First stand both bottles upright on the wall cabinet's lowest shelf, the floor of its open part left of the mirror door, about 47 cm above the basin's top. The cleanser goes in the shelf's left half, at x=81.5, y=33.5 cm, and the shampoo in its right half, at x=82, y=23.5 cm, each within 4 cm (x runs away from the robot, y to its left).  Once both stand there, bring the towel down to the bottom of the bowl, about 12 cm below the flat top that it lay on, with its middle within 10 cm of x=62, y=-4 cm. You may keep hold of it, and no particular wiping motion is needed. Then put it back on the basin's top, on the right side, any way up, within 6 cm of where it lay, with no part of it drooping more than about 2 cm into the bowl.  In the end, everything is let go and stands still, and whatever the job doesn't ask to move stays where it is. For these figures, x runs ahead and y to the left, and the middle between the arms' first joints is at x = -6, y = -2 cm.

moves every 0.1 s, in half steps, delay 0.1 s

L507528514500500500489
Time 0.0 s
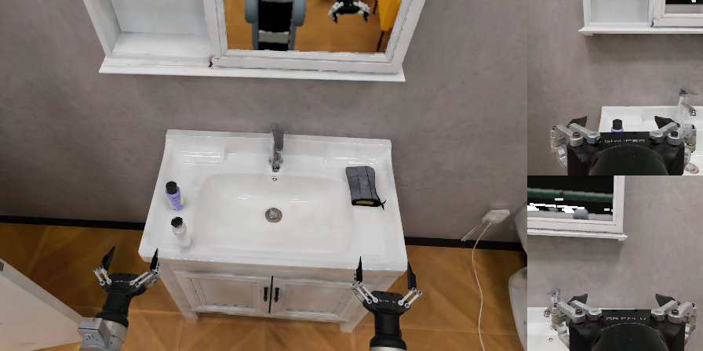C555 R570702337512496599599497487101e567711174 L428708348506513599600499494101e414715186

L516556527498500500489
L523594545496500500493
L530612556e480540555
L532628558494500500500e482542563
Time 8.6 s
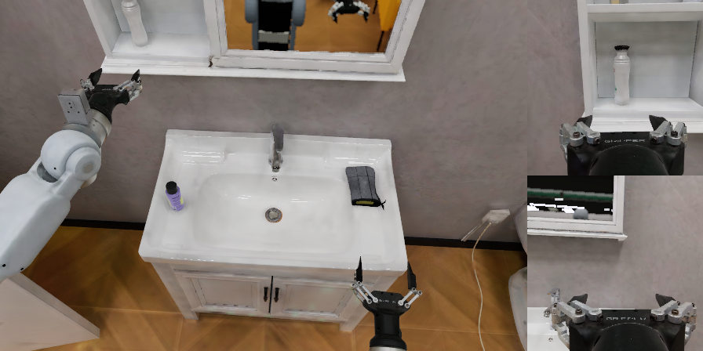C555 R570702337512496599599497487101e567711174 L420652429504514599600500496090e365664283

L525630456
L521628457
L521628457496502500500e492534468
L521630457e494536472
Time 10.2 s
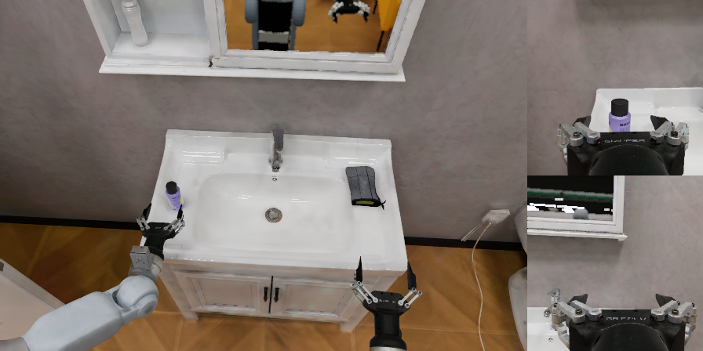C555 R570702337512496599599497487101e567711174 L431751397506517598600500494090e367692269

L501534490e507524489
L502514496
L502496502
hold
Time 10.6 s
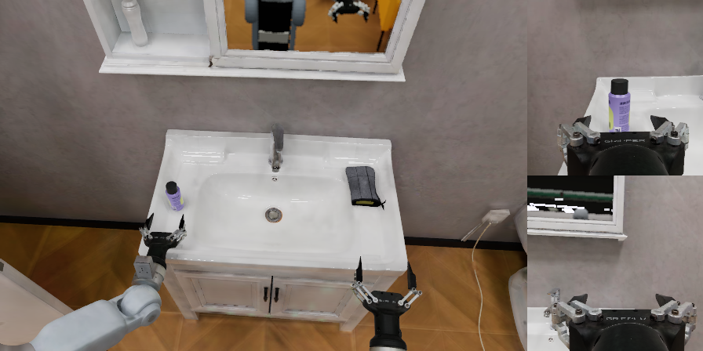C555 R570702337512496599599497487101e567711174 L431754396505517598600501495090e368695268

hold
L503506520500500500486
L505512540500500500486
L502516558500500500490
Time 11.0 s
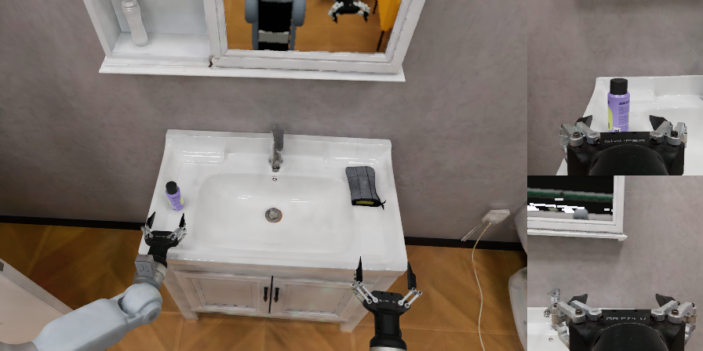C555 R570702337512496599599497487101e567711174 L432755399505517598600500494079e370697270

L498520566
L498518562
L497514552
L497510542
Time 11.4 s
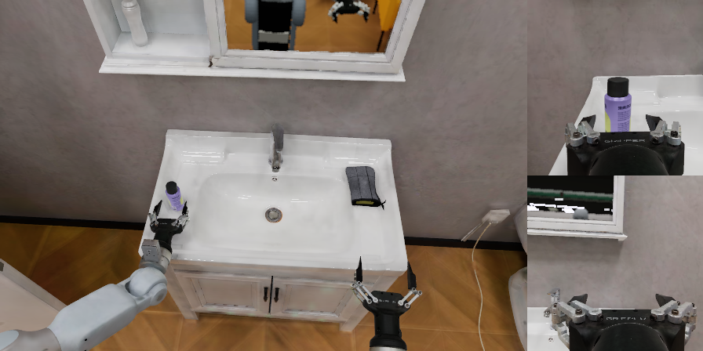C555 R570702337512496599599497487101e567711174 L432758411506517598600500494077e375701276

L498508536e519520511
L499506520500500500460e512516503
L498504506500500500460
L498506498498500500460
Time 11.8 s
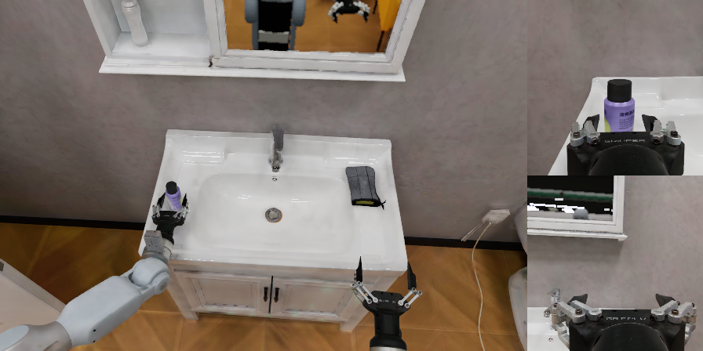C555 R570702337512496599599497487101e567711174 L432759416505517598600500495045e378704278

L500502498498500500460
L502502498500500500460
L502502498500500500460
L502502498500500500460
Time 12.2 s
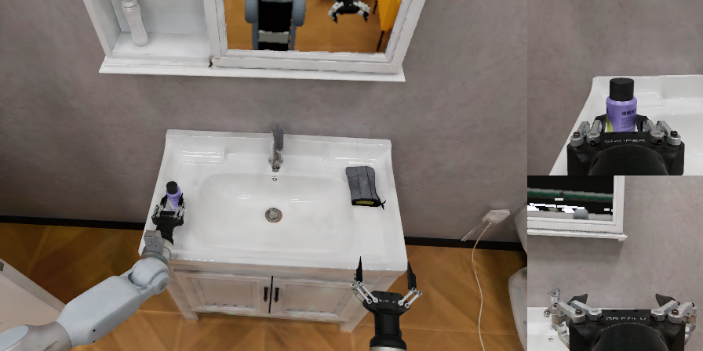C555 R570702337512496599599497487101e567711174 L432759416505517598600501495044e377703278

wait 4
L502472500
L502440500
L505392508
L511362515
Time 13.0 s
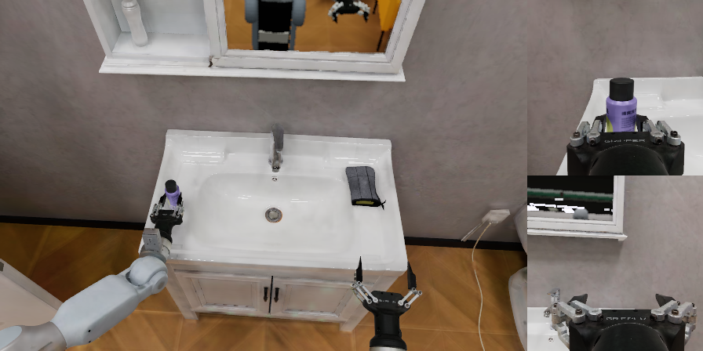C555 R570702337512496599599497487101e567711174 L432747416504519598600501495044e374699277

L519350517
L523352517e486478499
L523354519e492486501
L519356517
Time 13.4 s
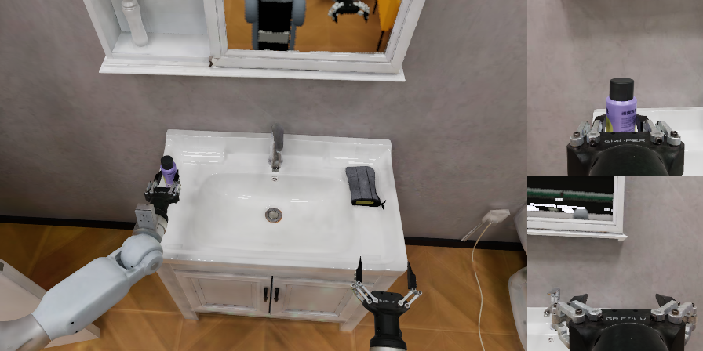C555 R570702337512496599599497487101e567711174 L435720420505519598600501495044e371692278

L517352517
L517350519
L517352519
L515354517e514494533
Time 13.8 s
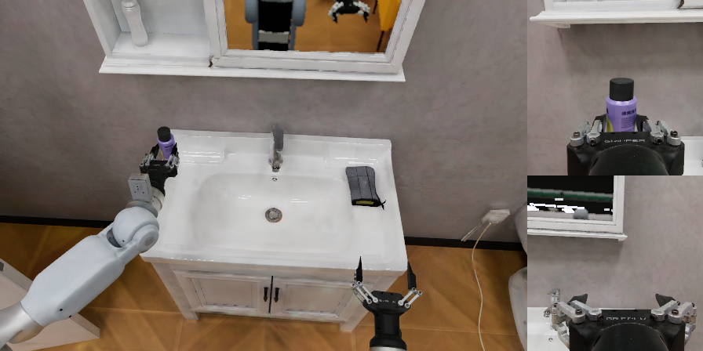C555 R570702337512496599599497487101e567711174 L437696423505519598600501495044e371689283

L519354517e521496541
L517356517
L515354517
L511354517
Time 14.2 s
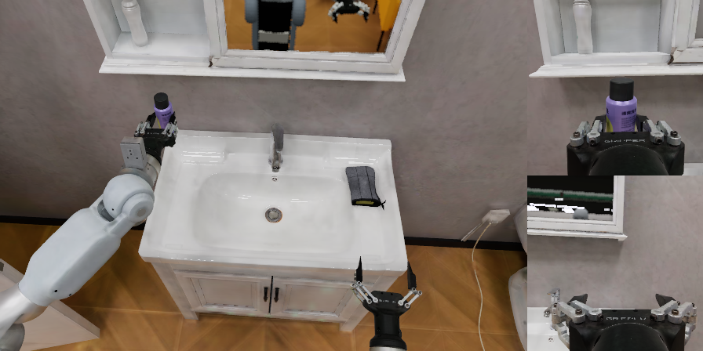C555 R570702337512496599599497487101e567711174 L441669426505518598600501494044e376685292

L511358521
L510356525
L509378549e534428562
L509396574e538420560
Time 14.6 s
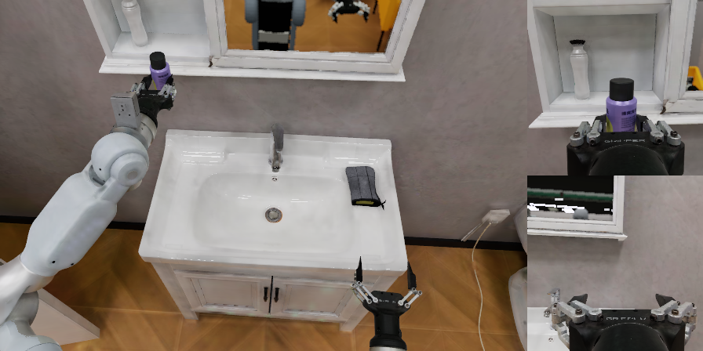C555 R570702337512496599599497487101e567711174 L445639434506517598600501494044e384675305

L504444596
L501476606
L495504611
L493508611e549450539
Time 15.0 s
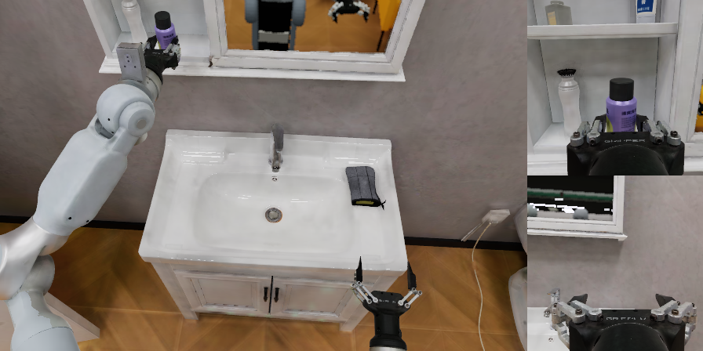C555 R570702337512496599599497487101e567711174 L447635455506517598600501493044e394664315

L495512601e544450533
L490514589
L488514557
L490516529
